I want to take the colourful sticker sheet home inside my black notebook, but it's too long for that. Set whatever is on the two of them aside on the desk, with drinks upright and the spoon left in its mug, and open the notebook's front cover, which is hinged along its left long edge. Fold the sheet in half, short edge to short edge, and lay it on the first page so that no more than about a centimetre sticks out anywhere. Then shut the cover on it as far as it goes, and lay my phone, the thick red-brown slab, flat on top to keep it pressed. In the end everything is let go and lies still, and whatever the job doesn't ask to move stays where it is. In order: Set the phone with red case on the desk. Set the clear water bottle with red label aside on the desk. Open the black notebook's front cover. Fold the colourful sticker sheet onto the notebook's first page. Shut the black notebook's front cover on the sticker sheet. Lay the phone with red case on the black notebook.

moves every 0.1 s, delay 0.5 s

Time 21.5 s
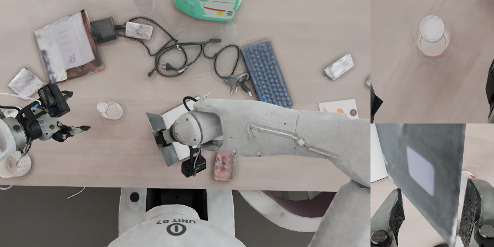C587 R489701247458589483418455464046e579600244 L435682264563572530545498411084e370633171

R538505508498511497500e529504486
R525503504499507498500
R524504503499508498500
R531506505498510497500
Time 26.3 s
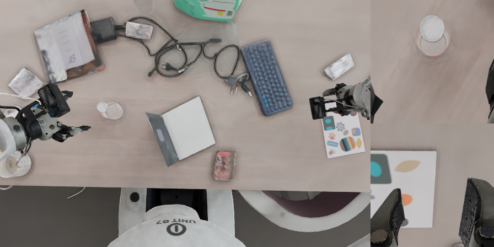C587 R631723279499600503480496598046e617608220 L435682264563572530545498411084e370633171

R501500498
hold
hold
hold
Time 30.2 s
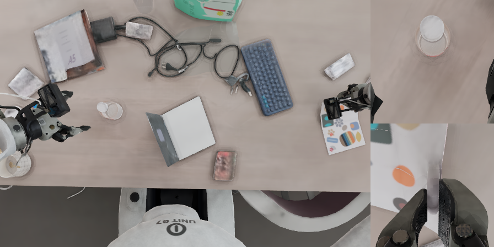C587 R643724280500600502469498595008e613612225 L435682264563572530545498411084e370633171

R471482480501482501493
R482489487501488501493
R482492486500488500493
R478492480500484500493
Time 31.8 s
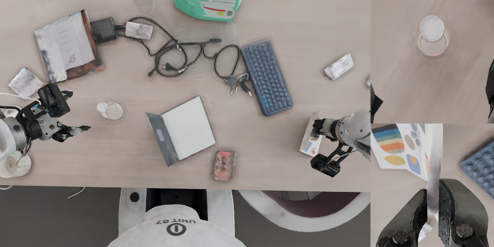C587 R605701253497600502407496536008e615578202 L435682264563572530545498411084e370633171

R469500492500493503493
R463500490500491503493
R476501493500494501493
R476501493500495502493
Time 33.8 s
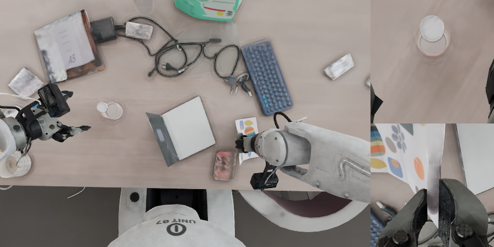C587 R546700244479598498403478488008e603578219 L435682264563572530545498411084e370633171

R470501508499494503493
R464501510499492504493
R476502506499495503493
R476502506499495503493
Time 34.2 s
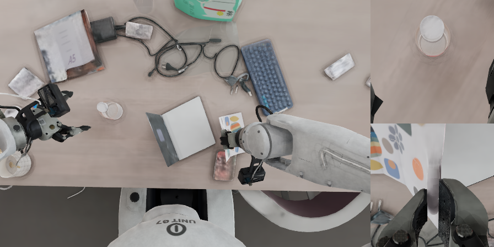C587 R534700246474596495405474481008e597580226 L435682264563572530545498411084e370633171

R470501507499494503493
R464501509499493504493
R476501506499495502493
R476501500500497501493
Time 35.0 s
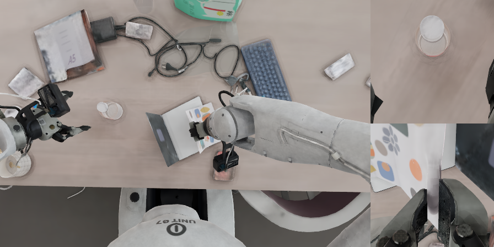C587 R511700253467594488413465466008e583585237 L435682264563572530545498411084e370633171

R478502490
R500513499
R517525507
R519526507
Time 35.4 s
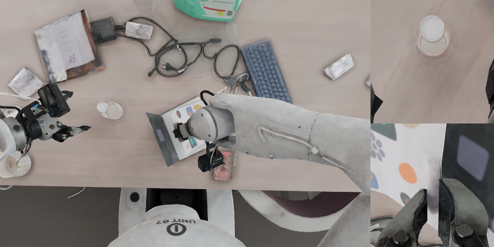C587 R497700251465593487415463463008e577589241 L435682264563572530545498411084e370633171

R524520508
R529515511
R535515513
R523510508
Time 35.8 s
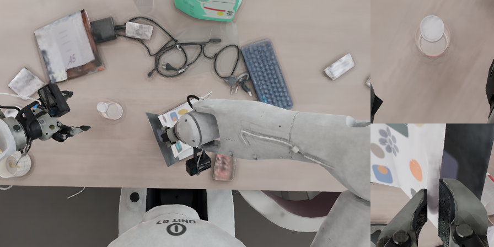C587 R495704250465593487415462462008e573591243 L435682264563572530545498411084e370633171

R521513507e513509499
R524519508
R531524510
R521516505
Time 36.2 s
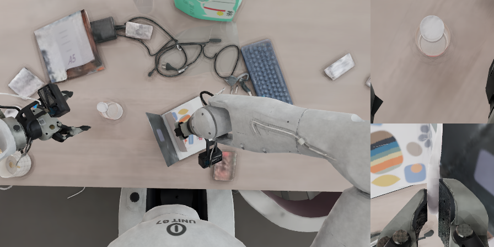C587 R505711254465593487415462462008e578595243 L435682264563572530545498411084e370633171

R515516504
R513518504
R516521504
R511515503
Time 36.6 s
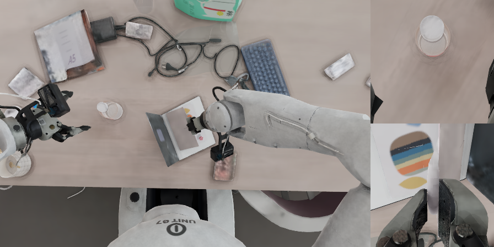C587 R512716257465593487415462462008e582598243 L435682264563572530545498411084e370633171

R508513501
R506512501
R505511501
R504509501
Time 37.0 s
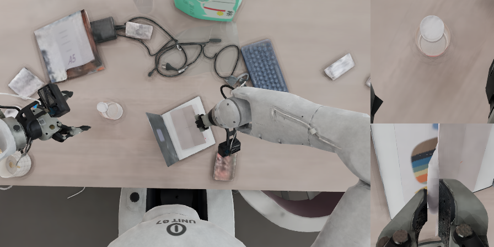C587 R518722259465593487415462463008e584601243 L435682264563572530545498411084e370633171

R504509501
R504509500
R504508500
R503508500
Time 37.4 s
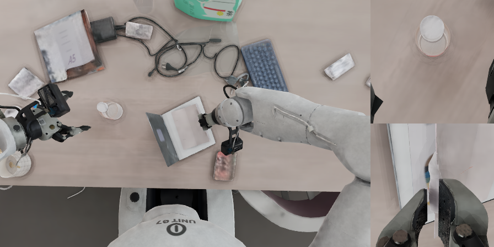C587 R521727260465593487415463463008e584605244 L435682264563572530545498411084e370633171

R503505500500500499538
R502503500500500499538
R501502500500500499530
R501501500500500500511
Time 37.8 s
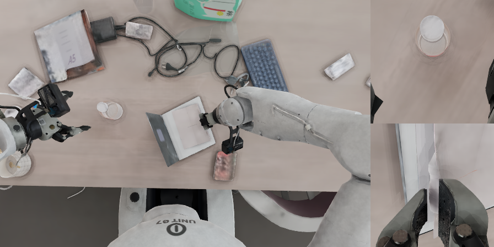C587 R522730260465593487415462463008e584607244 L435682264563572530545498411084e370633171

hold
R502501499
R501501499
hold
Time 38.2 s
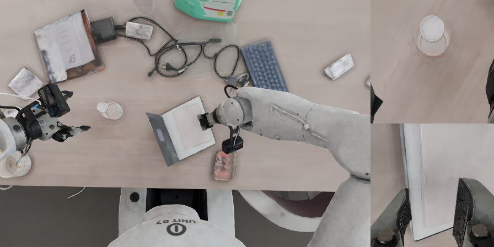C587 R522731260465593487415463463039e583608244 L435682264563572530545498411084e370633171

hold
hold
hold
hold
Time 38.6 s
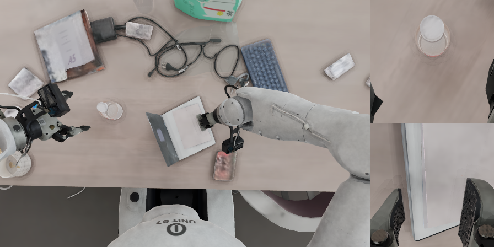C587 R523731261465593487415463463045e583608244 L435682264563572530545498411084e370633171

hold
hold
hold
hold
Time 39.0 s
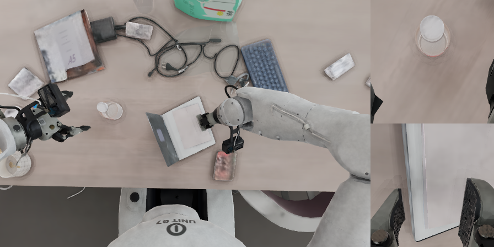C587 R523731260465593487415463463045e584608244 L435682264563572530545498411084e370633171

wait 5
R497485499
R493470497
R481461496502500498516
R472460493502499496516
R465461489502498496510
R465463488502499496500
R464464487503499496500
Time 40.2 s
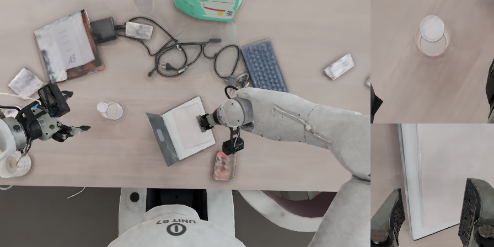C587 R522728259465593486415463463045e583605244 L435682264563572530545498411084e370633171

R464464488503499496500
R464464488502499496500e481484497
R464464488502499496500e480485497
R463481487
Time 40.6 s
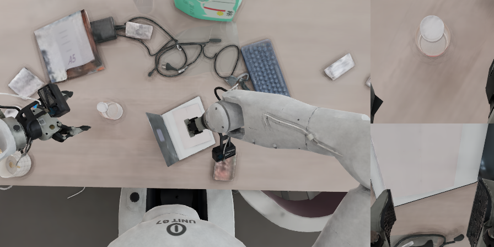C587 R512713256471595488413468463060e580595242 L435682264563572530545498411084e370633171

R464499487
R466509487
R478520491
R489531496
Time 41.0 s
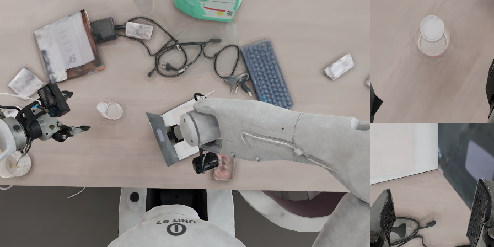C587 R499700250477597491411475463060e571589242 L435682264563572530545498411084e370633171

R497530498
R512510503
R526494510
R529490513
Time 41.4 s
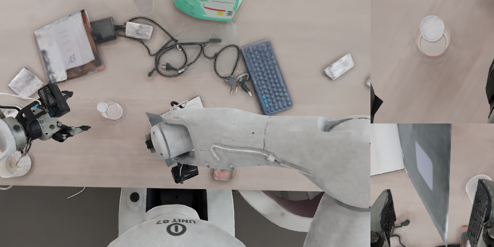C587 R484700245478597492411476461060e562591244 L435682264563572530545498411084e370633171

R530493513
R533495513
R535496514
R533502513
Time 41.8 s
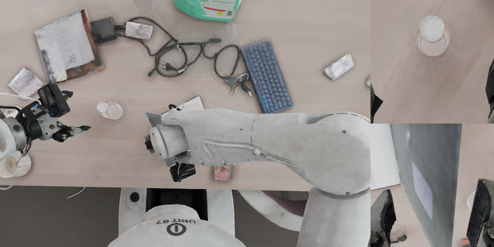C587 R487707245478597491411476461060e561595245 L435682264563572530545498411084e370633171

R533509514
R530511511
R528514511e518509499
R528518512e517512500
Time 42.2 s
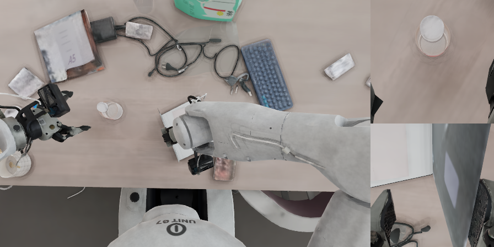C587 R499704250478597491411476461060e570591243 L435682264563572530545498411084e370633171

R529522511
R521516507
R518520506
R517526507501500499500
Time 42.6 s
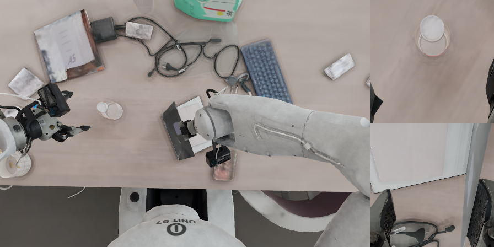C587 R512708256478597492411477460060e578591241 L435682264563572530545498411084e370633171

R521532508
R514522505
R511522504500501498500
R509526505501500497500
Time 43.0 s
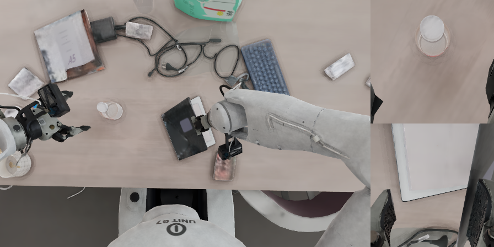C587 R521716259478597491411476461060e582596242 L435682264563572530545498411084e370633171

R507526502
R504521501
R502511501
R501504501
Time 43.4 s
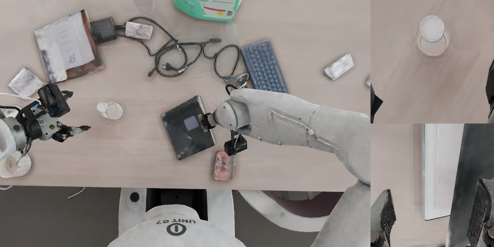C587 R527725261479597492411478461060e582601243 L435682264563572530545498411084e370633171

R505483500500501500536
R509467499499502500536
R510469487498505498525
R508481474497508496507
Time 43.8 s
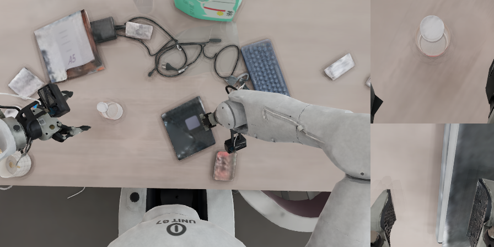C587 R529734262481598493410480461060e581606245 L435682264563572530545498411084e370633171

R505488466496508496500
R504489467496508497500e516496492
R503489466496508497500e517498492
R503490465496508497500
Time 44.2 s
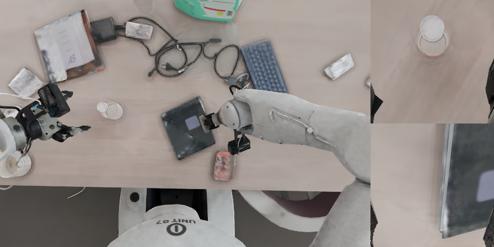C587 R532726260482598492409480464095e584602243 L435682264563572530545498411084e370633171

R503490465496508497500
R503490465495509497500
R503490465495509497500
R504490466496508497500
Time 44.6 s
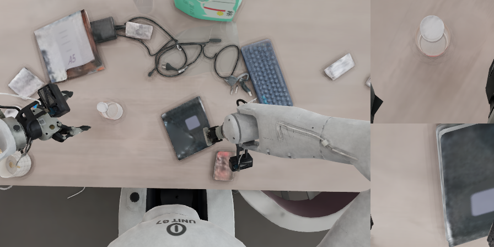C587 R534722248486598488404484475096e589598240 L435682264563572530545498411084e370633171

R504490465496508497500
R503490468496507497500e500491497
R501493480497504498500e492487501
R504495485499503498500
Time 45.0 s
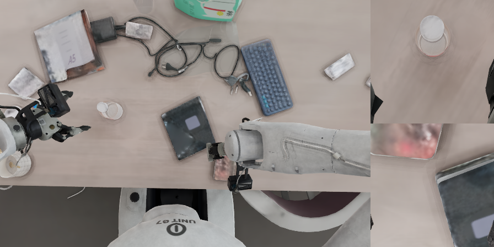C587 R536719233490598483401488489096e594598237 L435682264563572530545498411084e370633171

R504496485499504498500
R503496483497504498500e494491500
R502496487498503498500e489488502
R503497491499502498500
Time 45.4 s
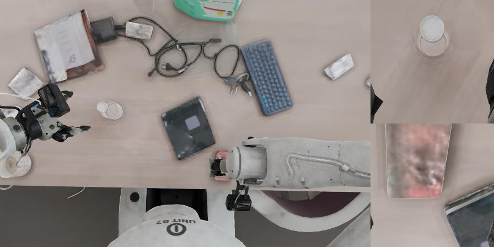C587 R537716220491597479400491500096e597597235 L435682264563572530545498411084e370633171

R502497492
R502498493499502499500
R501498494e492492501
R501498494499502499500e490490502
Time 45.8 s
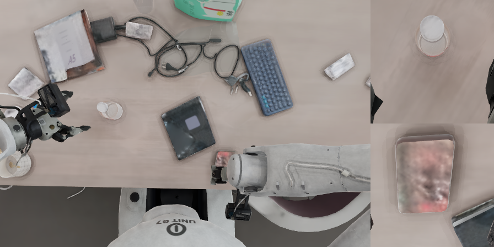C587 R538714214492597477400494506096e596595235 L435682264563572530545498411084e370633171

R503498494
R502499496
hold
hold
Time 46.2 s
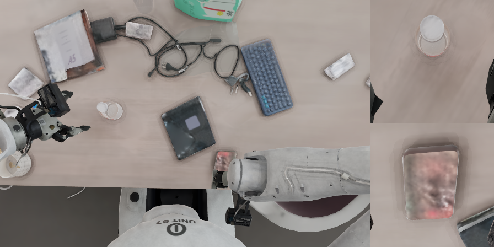C587 R539713211493597475401495509096e594593235 L435682264563572530545498411084e370633171

hold
hold
R501512510501501500500
R503524518502500500500
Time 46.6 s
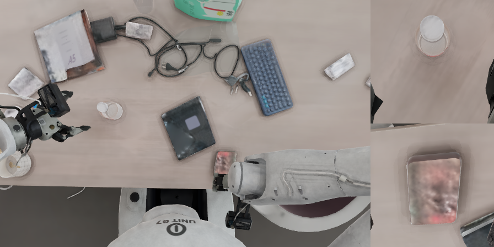C587 R539713209494597475401496510096e592592236 L435682264563572530545498411084e370633171

R504525517502500499500
R503526515
R502527517502500499500
R503525515
R503520511
R502513507501500500500
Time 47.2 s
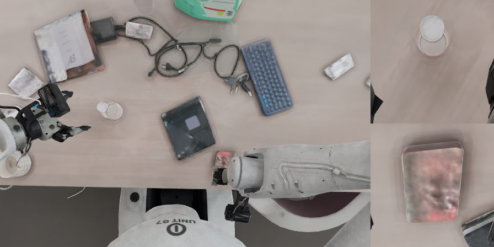C587 R540718214493597477401496510096e591595238 L435682264563572530545498411084e370633171

R501512503
R500512501
R500512501
R500510500
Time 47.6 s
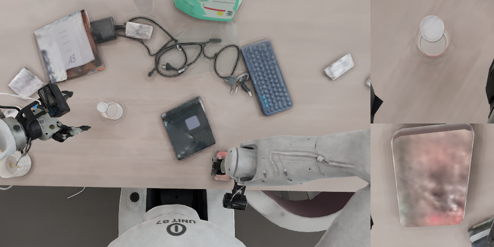C587 R541728220494598479401496510096e588601241 L435682264563572530545498411084e370633171

R501508500
R501508500
R500508501
R500508501
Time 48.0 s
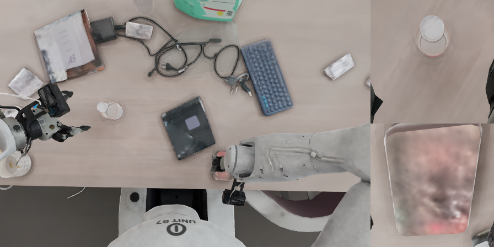C587 R541732221494598480401496510096e587605242 L435682264563572530545498411084e370633171

R500505501
R500502500500500500460
R500501500500500500460
R500501500500500500468
